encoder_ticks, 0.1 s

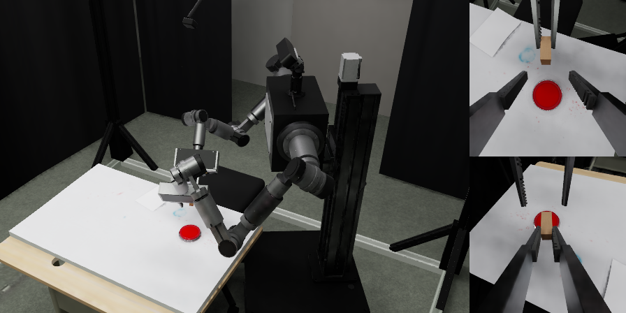R joints 139 -107 -110 -78 41 94 -37, 452 111 112, 12 73 -68, 99 -16 0, 14. L joints -126 -86 114 -114 -60 119 35, 457 170 117, -8 -54 -84, -99 14 1, 57. Torso joints 487. Base. Head 0 45. Camera 345 1573 1286, -3 -82 -56, -100 3 0
3626,827,793,1161,2511,3113,1624,14,620,1073,3350,746,1360,3403,2445,57,487,0,0,2048,2048,2560

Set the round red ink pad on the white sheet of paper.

3542,856,783,1007,2438,3124,1734,10,638,1094,3319,735,1353,3397,2457,92,487,0,0,2048,2048,2559
